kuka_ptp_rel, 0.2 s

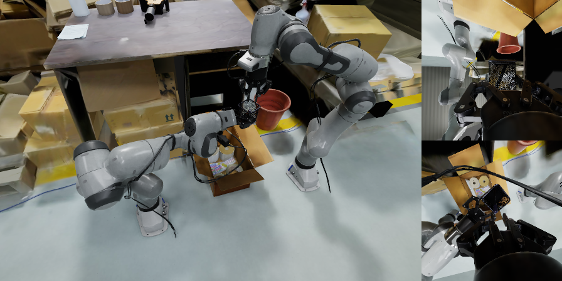R joints 57 -18 15 -85 5 68 -87, 82 -83 615, -1 0 -100, -33 -94 0, 29. L joints -43 -36 -44 -147 -48 185 21, 111 -77 493, 38 -84 -38, 91 41 0, 75. Camera -572 286 1195, 62 -18 -76, -27 -96 0

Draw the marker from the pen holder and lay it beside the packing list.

R: PTP_REL {A1 -0.01, A2 -0.07, A3 0.00, A4 0.07, A5 0.03, A6 -0.02, A7 0.15}
R: GRIP(28.9)
L: PTP_REL {A1 0.05, A2 0.07, A3 -0.03, A4 0.06, A5 0.02, A6 0.01, A7 0.00}
L: GRIP(34.8)
